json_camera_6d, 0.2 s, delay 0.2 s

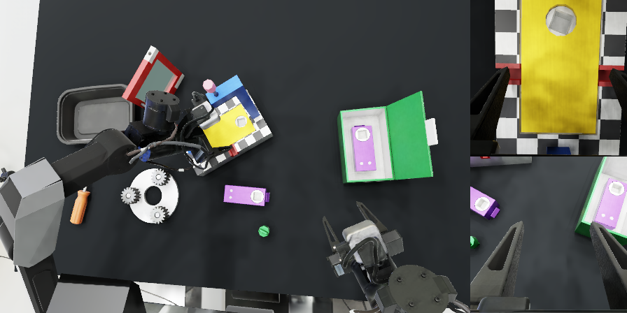R 183 99 519, -20 -66 72, 89 -43 -15, 55. L -39 -58 706, 68 -20 71, 47 86 -20, 84. Camera 730, -22 -11 -97
{"right": {"position": [0.183, 0.099, 0.519], "rotation": [-0.412, -0.609, -0.678, 0.889, -0.433, -0.151], "gripper": 0.055}, "left": {"position": [-0.039, -0.058, 0.706], "rotation": [0.567, -0.468, -0.678, 0.468, 0.860, -0.203], "gripper": 0.084}}

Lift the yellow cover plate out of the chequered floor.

{"right": {"position": [0.182, 0.099, 0.519], "rotation": [-0.413, -0.609, -0.677, 0.888, -0.434, -0.152], "gripper": 0.056}, "left": {"position": [-0.036, -0.056, 0.720], "rotation": [0.570, -0.468, -0.675, 0.465, 0.861, -0.205], "gripper": 0.084}}
